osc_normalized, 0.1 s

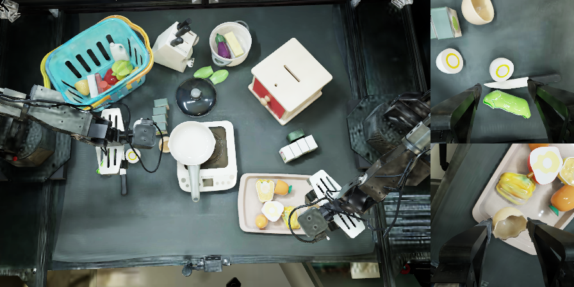R -204 -245 76, -14 26 -95, 86 51 1, 41. L -40 211 71, 0 -17 -99, -100 -1 1, 56. Camera -257 -11 935, 26 0 -97, -3 -100 0

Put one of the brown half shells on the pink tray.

[0.004, -0.004, -0.063, 0.000, 0.000, 0.000, 1.00, -0.001, -0.009, -0.049, 0.000, 0.000, 0.000, -0.86]
